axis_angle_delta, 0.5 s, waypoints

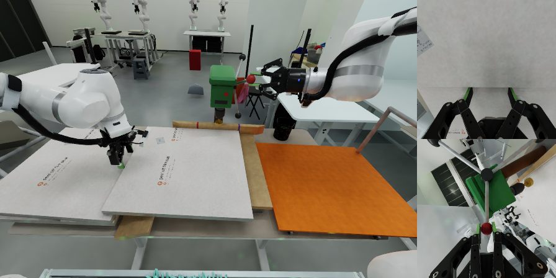R 543 -158 363, 37 92 -13, -39 3 -92, 33. L 428 315 70, 0 -1 -100, -100 5 0, 82. Camera -72 8 576, 79 -3 -62, -1 -100 3

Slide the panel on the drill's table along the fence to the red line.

right position: 0.1 -0.1 -0.2; rotation: -0.77 0.14 0.62 0.6; gripper: 0.0
left position: 0.0 -3.4 -0.1; rotation: 0.56 0.62 0.55 0.3
